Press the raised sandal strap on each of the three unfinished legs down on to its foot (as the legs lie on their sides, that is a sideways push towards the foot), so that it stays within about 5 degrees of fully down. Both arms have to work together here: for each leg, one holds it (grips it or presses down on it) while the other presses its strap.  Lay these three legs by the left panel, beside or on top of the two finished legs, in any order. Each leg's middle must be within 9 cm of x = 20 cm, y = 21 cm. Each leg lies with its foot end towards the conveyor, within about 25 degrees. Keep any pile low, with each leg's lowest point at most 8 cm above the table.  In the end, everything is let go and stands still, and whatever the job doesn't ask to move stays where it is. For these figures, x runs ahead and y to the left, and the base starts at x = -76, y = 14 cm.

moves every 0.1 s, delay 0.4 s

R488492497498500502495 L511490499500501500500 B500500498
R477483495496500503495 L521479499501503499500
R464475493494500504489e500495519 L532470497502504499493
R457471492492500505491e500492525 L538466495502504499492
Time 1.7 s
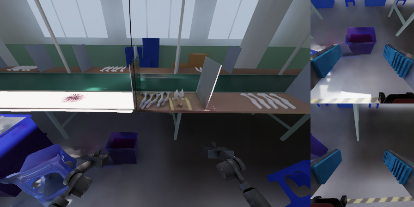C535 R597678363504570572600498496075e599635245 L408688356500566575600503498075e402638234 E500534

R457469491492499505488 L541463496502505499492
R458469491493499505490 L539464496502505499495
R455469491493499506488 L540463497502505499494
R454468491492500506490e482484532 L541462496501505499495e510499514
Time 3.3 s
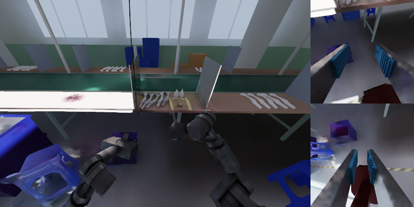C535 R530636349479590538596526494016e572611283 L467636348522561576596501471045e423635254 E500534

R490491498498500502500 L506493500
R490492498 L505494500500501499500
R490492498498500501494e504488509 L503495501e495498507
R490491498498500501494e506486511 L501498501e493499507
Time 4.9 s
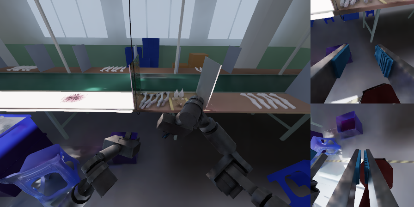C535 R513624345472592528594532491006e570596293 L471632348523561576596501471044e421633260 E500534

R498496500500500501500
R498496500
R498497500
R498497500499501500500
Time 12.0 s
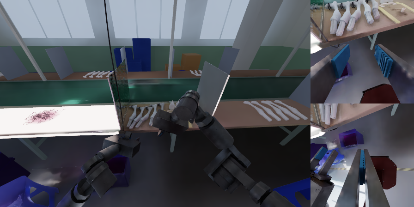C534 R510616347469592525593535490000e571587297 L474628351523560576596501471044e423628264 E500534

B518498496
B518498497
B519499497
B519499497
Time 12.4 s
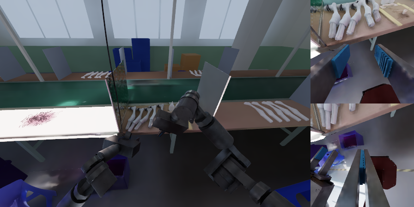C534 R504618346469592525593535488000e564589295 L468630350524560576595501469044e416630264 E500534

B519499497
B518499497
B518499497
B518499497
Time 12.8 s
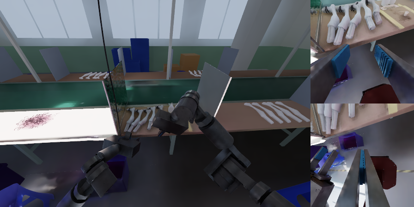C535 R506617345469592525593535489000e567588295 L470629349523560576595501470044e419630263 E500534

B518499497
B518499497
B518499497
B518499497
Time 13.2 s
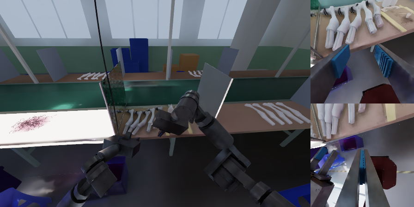C535 R506617344469592525593535490000e567589295 L470630348523560576596501471044e420630262 E500534

B518498497
B518498497
B518498497
B518499497
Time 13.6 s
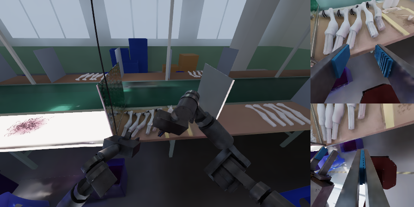C534 R508617345469592524593535490000e570588296 L472629349522560576596501471044e422629262 E500534

B518499496
B518499497
B518499497
B518499497
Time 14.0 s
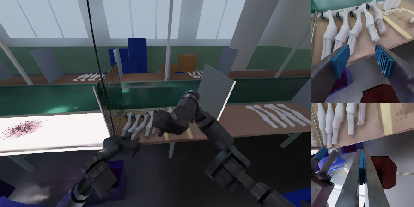C535 R505619346469592525593535489000e566590296 L469631350524560576595501470044e418632264 E500534

B518499497
B518499497
B518499497
B518499497
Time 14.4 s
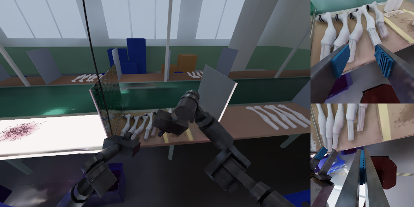C534 R507618350469592525593535489000e568589300 L471630354523560576596501471044e420630267 E500534

B518499496
B518499496
B518498497
B518498497
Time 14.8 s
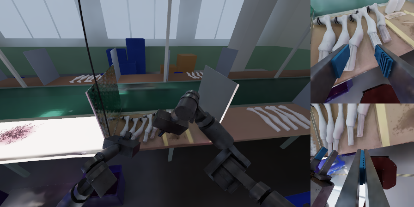C535 R507617346469592525593535490000e568588296 L471629350523560576596501471044e420629263 E500534

B518498497
B518499497
B518499497
B518499497
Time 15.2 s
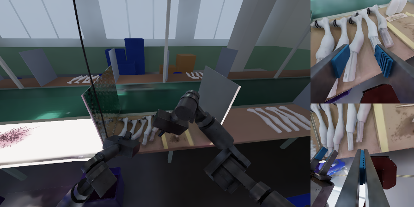C535 R507617345469592525593535490000e567588296 L471629349523560576596501471044e420629262 E500534

B518499497
B518499497
B519499497
B519499497
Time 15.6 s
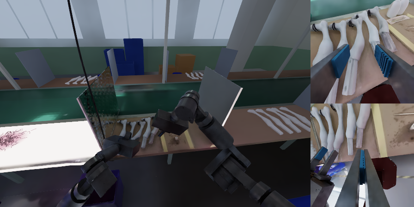C534 R508617345469592525593535489000e568588295 L472629349523560576595501470044e421629263 E500534

B519499497
B518499497
B518499497
B518499497
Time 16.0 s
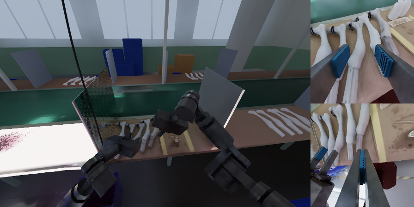C534 R504619349469592525593535490000e565590300 L468631353523560576596501471044e417631266 E500534

B518499497
B518499497
B518498497
B518498497
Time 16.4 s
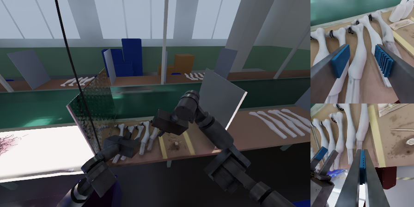C534 R512616346469592524593535490000e573587297 L476628350522560576596501471044e426629263 E500534

B518498496
B518499496
B518499497
B518499497
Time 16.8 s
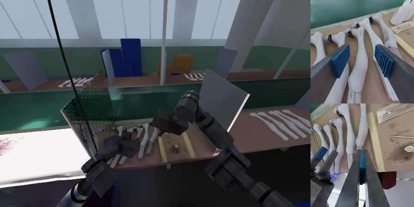C535 R508618347469592525593535490000e569589297 L472630350523560576596501471044e421631264 E500534

B518499497
B518499497
B513499498
B508499499
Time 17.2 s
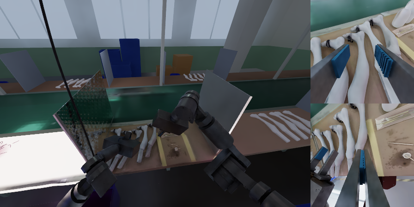C534 R507616347469592525593535490000e567588298 L471628351523560576596501471044e420629264 E500534

hold
hold
hold
hold
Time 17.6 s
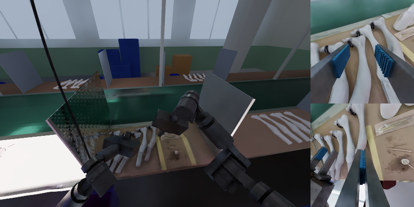C534 R506617346469592524593535490000e567588297 L470629350522560576596501471044e420629262 E500534

L500503495498499501500
L500505489496498501500
L500506488495498501494
L500507489495498502494
L500509494497499501500
L499512499
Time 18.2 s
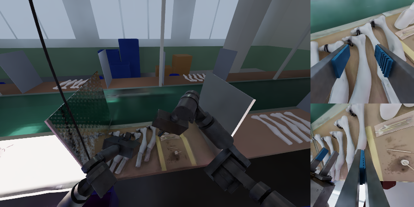C534 R506617346469592524593535490000e567588297 L470630348521562575596501472044e421629262 E500534

L499513501
L500512501
L500512501
L500512500
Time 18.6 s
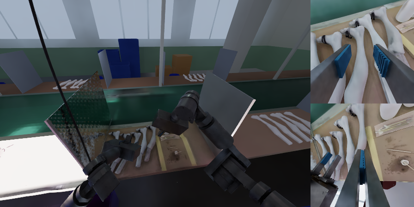C534 R506617346469592524593535490000e567588297 L470633344519567572597501474039e423629261 E500534

R494500501499500503500 L500512500
R489500502498501505500 L500512500
R487500503498501506500 L499507500
R486500504498501507500 L499502500
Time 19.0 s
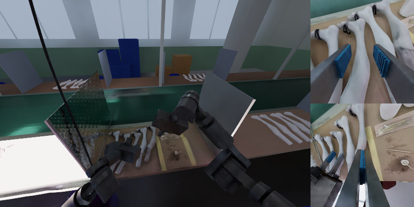C534 R506617346469592524593535490000e567588297 L470638344519567572597501474039e421631259 E500534

R487501504498502507500 L500500500500500500461
R487501503498502507500e508499503 L500500500500500500461
R486501503498501507500e509498503 L500500500500500500474
R488501504498501506500 L500500500500500500474
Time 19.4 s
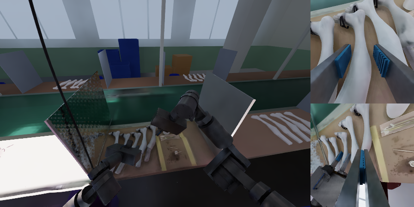C534 R502617347462590523590541488000e567588297 L470642344519567572596501474039e419632257 E500534

R487500503498502507500 L500500500500500500475
R487500504498502507500
R490501503498501505500 L500494500
R492500502499501504500e506498502 L500488500
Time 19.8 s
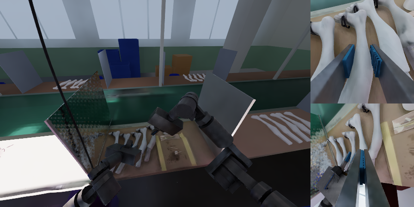C534 R496617348454586521585550485000e569589297 L470642344519567572597501474026e419632257 E500534

R492500502499501504500e507498503 L501485500
R494500501499500503500 L501488500
R495500501499500503500 L501489501
R493500502499501504500 L501487500
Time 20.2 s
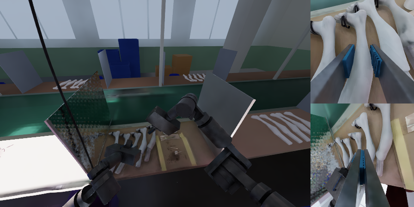C534 R491617350446582520580557482000e569590297 L469641344518567572597501474026e419632257 E500534

R493501502499501504500 L502486500
R494501501499501503500 L502487500
R491500502498501504500e504498502 L506490500500499500490
R488500503498501506500e504499502 L510493500
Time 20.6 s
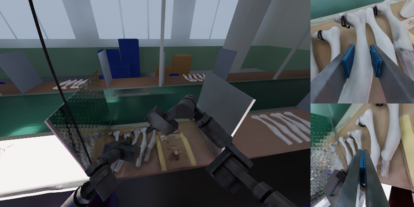C534 R488617351442579519577561480000e570590297 L469636345518567572597501475026e422630260 E500534

R488502504498501507500 L512496499500498500490
R488502504498502507500 L512497499
R493502501499501504500 L507499499e499497506
R494503501499500502500 L506499500500499500490e498497507
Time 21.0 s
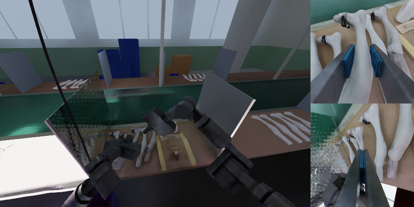C534 R484617351438576518573565478000e570590297 L471631344518567572597501475026e426628263 E500534

R492504502499500503500 L508499500
R493503502e504499501 L508499499501499500490
R494504501e504497502 L507500499
R495505501 L507500500500499500490
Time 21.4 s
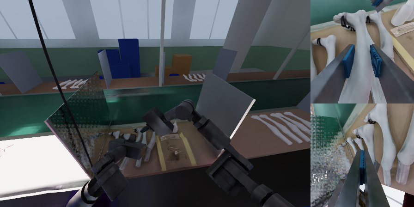C534 R481618353432571518567570475000e571592296 L476630344516567572597501477026e429627264 E500534

R495504502 L506499500
R495504501 L505499499
R496504500 L505499499500499499490e500498505
R497504501 L505500500e499497506
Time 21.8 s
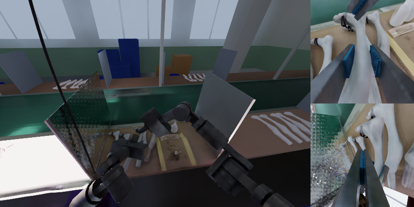C534 R478620353430570517565571475000e570591296 L479630344515567573598501479026e431626265 E500534

R497503501 L505499500
R497503500e503497502 L504499500
R497503500e504497502 L503500500
R499503502 L503500500500499500490
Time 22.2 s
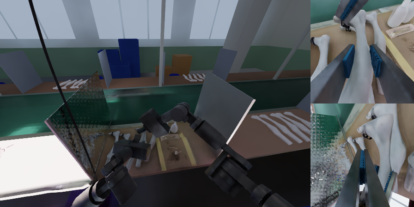C534 R476622354430570517565571474000e569591296 L481630343515567573598500480026e432625266 E500534

R499502501 L503500500
R498502500
R498503501
R498503501
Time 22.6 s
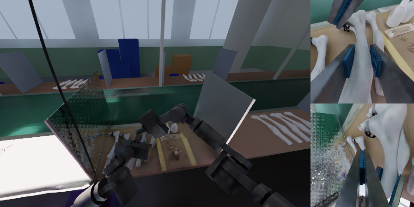C534 R475623354430570517565571475000e569590296 L483630343514567573598501480026e433625266 E500534

R498503500
R497503500
R497503500 Le496499505
R497503500e503498502 Le496499505
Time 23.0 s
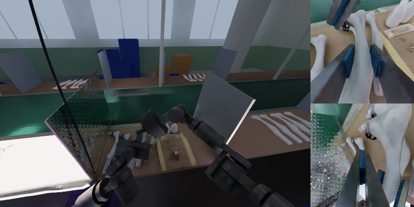C534 R474624355430570517565571474000e569590296 L483630343514567573598500481026e433624267 E500534

R499502500e504498502
hold
hold
hold
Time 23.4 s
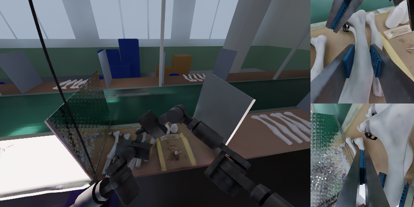C534 R473625354430570517565571475000e568590296 L483630343514567573598500481026e433624267 E500534

hold
R498504502500501500500
R497508503
R497510504
R497510504500501501500
R500505506
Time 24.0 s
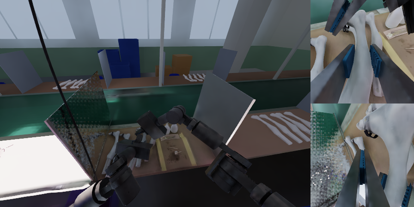C534 R473626355430570517565571475000e568589296 L483630343514567573598500481026e433624268 E500534

R503501508
R504499508
R504497507
R503497507
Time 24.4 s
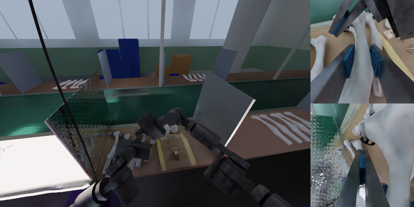C534 R472629356430569519564572474000e567590296 L483630343514567573598500481026e433624268 E500534

R503498506
R504498506
R504498506
R501498504
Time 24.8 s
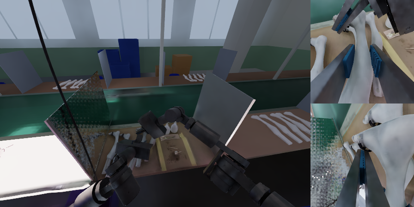C534 R473629359430569518564572473000e566588296 L483630343514567573598500481026e433624268 E500534

R501500502
R498499496
R495499492
R496500493
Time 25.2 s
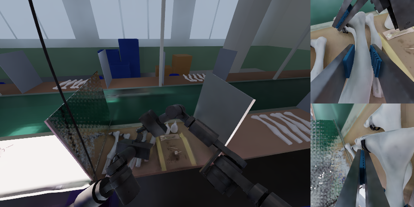C534 R474628361429569517564572473000e563588295 L484629344515566574598501480026e433624268 E500534

R499491492
R502482491
R507475491e516495508
R510469491e517491510
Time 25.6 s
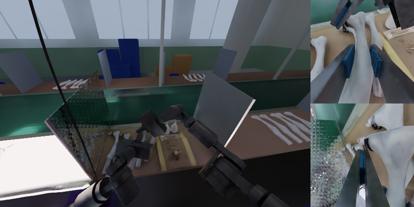C534 R473627360430569519564572474000e563589295 L483629343514567573598500481026e433624268 E500534

R509469493
R508473494
R505486496
R501497499
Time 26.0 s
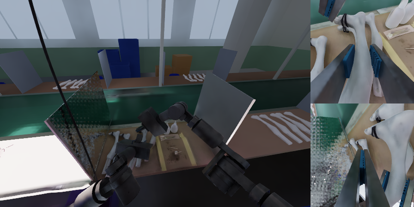C534 R475619356430569518564572473000e566589296 L483629343514567573598500481026e433624268 E500534

hold
hold
R505501499501500497500 L494500503501498500490
R511502497501499495500 L489501506501495499490
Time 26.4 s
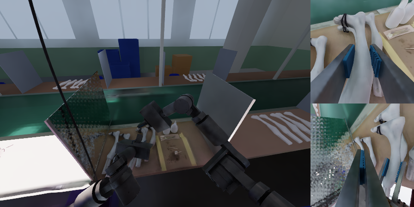C534 R478610354430569519564572474000e566588296 L483629343514567573598500481026e433624268 E500534

R513502497501499495500 L488502507500494498490
R513502498501499495500 L488502507501494498490
R513502497502499495500 L488502507501495499490
R514503498502499495500e507500502 L488502506501495499490
R513503497501499495500 L488501507501494498490
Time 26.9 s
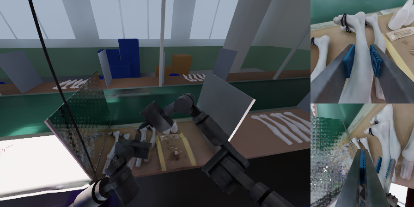C534 R480611353433572519567569475000e566589296 L481630345512566574599499485026e432624268 E500534

R514502498501499495500 L488501507500494499490
R514502498501498495500 L488502507501495499490
R514503498502499495500 L488502507501495498490
R512502497502499495500 L487501507501494498490
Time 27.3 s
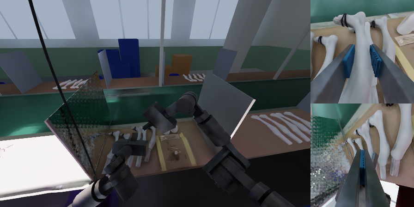C534 R486612352438576520573565478000e567589296 L476630348507565576600497493026e430625267 E500534

R513502497501499495500 L488501507501494499490
R514502498501499495500 L490504506501495499490
R513502498501499495500 L492506505501495499490
R513503497502499495500 L494507503e493501502
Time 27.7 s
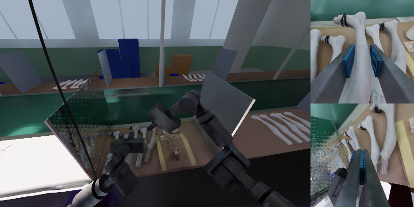C534 R491612351443580521577560480000e568589297 L471631350503564577600495500025e430625267 E500534

R513503497502499495500 L497507502e491501502
R514503498501499494500 L498507501
R514502498501498494500 L500507500
R513502497502498495500 L500508500
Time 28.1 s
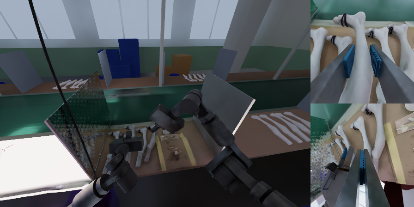C534 R497613350450584521582554482000e569589297 L466633353497563578599493509025e428626266 E500534

R513502498502499495500 L500509500
R513502498501499495500 L500508500
R514502498501499495500e509498503 L500508500
R514502497502499495500e509498503 L500508500
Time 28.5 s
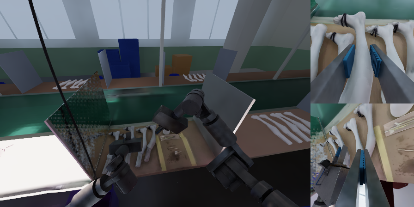C534 R503615348456587522587547486000e571589298 L466636353497563578599493510025e426627266 E500534

R514502497502499495500 L499508500
R513503498501499495500 L499505500
R513502498501499495500
R507501499 L500499501500500500514
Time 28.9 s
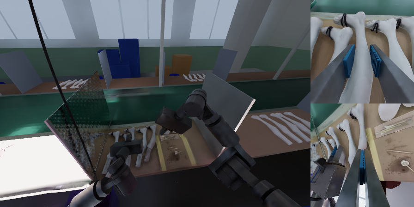C534 R509616347463590523591540488000e573589298 L466640353497563578599493509025e425628265 E500534

L500499500500500500514
L500500500500500500508
hold
hold
